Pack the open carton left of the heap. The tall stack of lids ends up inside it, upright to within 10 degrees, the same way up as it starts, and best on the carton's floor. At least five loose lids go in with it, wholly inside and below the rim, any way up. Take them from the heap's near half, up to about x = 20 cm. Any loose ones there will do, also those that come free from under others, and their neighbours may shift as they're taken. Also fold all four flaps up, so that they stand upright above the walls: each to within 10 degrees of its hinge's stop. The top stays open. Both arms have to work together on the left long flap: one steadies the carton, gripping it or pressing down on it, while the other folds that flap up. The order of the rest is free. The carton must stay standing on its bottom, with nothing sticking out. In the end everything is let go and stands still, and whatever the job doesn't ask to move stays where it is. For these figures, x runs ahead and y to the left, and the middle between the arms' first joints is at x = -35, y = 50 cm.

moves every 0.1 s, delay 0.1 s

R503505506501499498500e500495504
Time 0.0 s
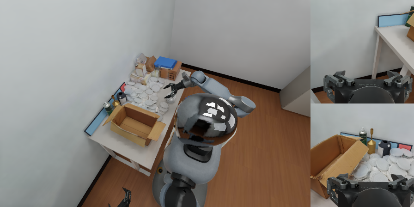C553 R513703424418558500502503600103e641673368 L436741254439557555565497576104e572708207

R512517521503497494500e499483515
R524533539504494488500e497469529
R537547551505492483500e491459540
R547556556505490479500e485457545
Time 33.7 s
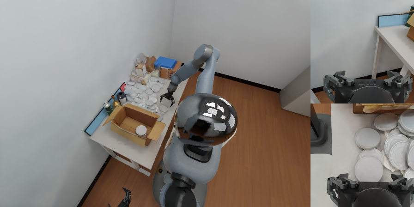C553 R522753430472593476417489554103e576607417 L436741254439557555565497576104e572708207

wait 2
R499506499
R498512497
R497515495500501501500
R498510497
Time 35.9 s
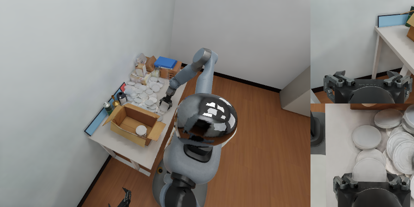C553 R518762427470592476417487555085e577615421 L436741254439557555565497576104e572708207

R501492498
R500498498
hold
hold
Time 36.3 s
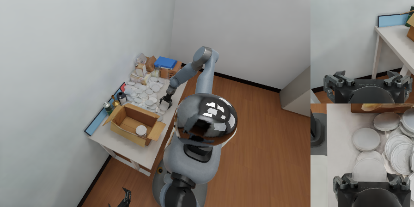C553 R519759427470592476417487555085e576611419 L436741254439557555565497576104e572708207

hold
R492493499e496495498
R471474498502498500490e487483493
R444451493505495501490e475467485
R425435475504492501490e464457476
R423431450503489498490e457453468
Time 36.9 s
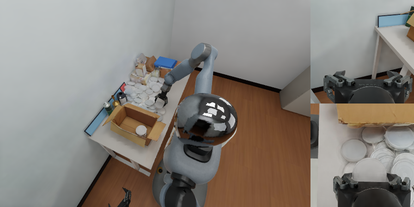C553 R503745425471593478416485552085e569602414 L436741254439557555565497576104e572708207

R432437425501487496490e453455462
R449450407499485493490e454461458
R472466406499485491490e458470460
R489480420499488491490e467479466
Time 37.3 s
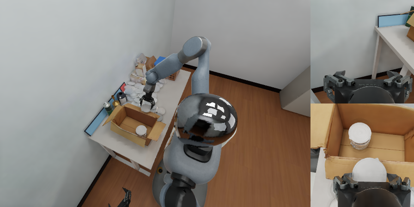C553 R479722399479595475408490538085e553586401 L436741254439557555565497576104e572708207

R500491449499492493490e480488479
R502498479500496497490e491496492
R501501496
hold
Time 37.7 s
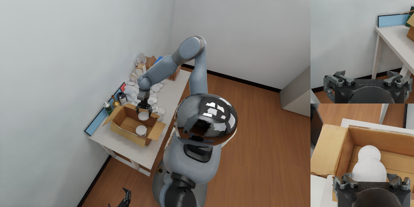C553 R476716377491596472404499527085e543580392 L436741254439557555565497576104e572708207

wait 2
R498507497502499499490e491501499
R493523489508494497490e470505495
R489539475513487495490e447512489
R488548461513483495490e435519486
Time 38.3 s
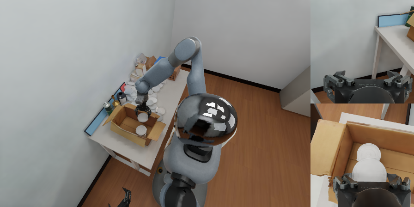C553 R473722374495598481402499521085e536582390 L436741254439557555565497576104e572708207

R491546456510483497490e440523486
R496532465506488498490e460518490
R500513483502494499490e483509496
R499502497
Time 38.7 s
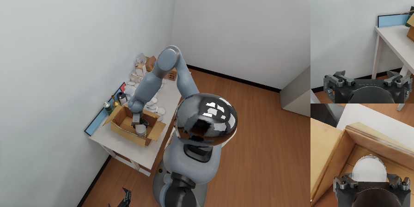C553 R470738360501600493400501502085e516589385 L436741254439557555565497576104e572708207

hold
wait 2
R499503500
R499505500
R500507500e500511514
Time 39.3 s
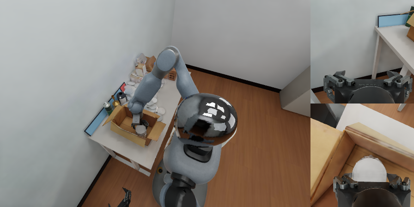C553 R470738360501600493400501501085e515590386 L436741254439557555565497576104e572708207

R499506500e501512517
R500505498
R499503499
R499502500500501500519
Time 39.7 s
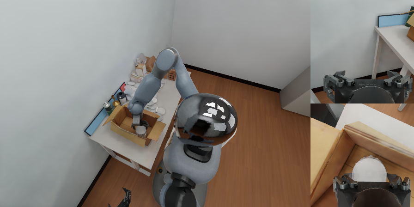C553 R470741360501600493400501501085e514593390 L436741254439557555565497576104e572708207

R499502501500501500519e502507511
R500501500500500500516e503506510
R500501499500500500505
R500494499
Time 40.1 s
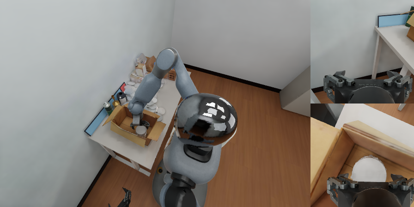C553 R469741360501600493400501501103e515595392 L436741254439557555565497576104e572708207

R500488500
R499488500
R499494499e507500506
R501498499e504502506
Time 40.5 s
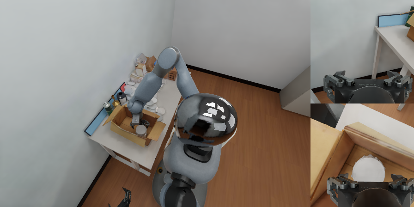C553 R469738360501600494400501501103e517593392 L436741254439557555565497576104e572708207

hold
hold
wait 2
R502496508499502500500e507498504
R505486527496507500500e525490508
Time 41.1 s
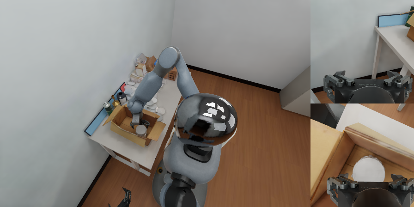C553 R470737360501600493400501502103e519593394 L436741254439557555565497576104e572708207

R510474548493512501500e546483512
R514466557491515503500e560482515
R519465551488515505500e564486514
R519470537488512505500e556492511
